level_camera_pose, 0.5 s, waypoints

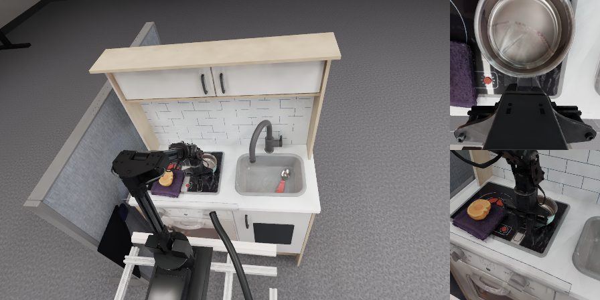R -179 717 482, 0 100 -2, 100 0 -8, 19. Camera 764, -10 76 64, 99 13 0
R455679371500600498600500492019

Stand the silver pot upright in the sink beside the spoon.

R497677366501600500590499543000
